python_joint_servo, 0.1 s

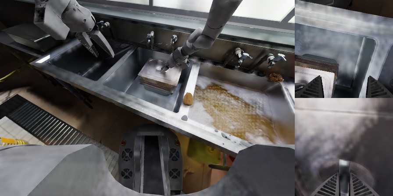R joints 68 18 159 -90 -36 -33 -33, 651 -97 -50, 36 41 -84, -90 38 -20, 16. L joints -115 54 153 -107 16 -65 -34, 448 229 210, 25 -19 -95, 26 96 -12, 79. Base. Head 0 57. Camera 44 25 449, 55 0 -84, 0 -100 0
right.servo_j([1.195, 0.315, 2.784, -1.576, -0.625, -0.573, -0.576])
right.gripper.move(0.016)
left.servo_j([-2.015, 0.949, 2.679, -1.871, 0.271, -1.129, -0.597])
left.gripper.move(0.079)
base.move(0.000, 0.000, 0.000)
head.move(0.000, 1.002)

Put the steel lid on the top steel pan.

right.servo_j([1.142, 0.312, 2.785, -1.523, -0.610, -0.555, -0.571])
right.gripper.move(0.000)
left.gripper.move(0.080)
head.move(0.000, 1.001)
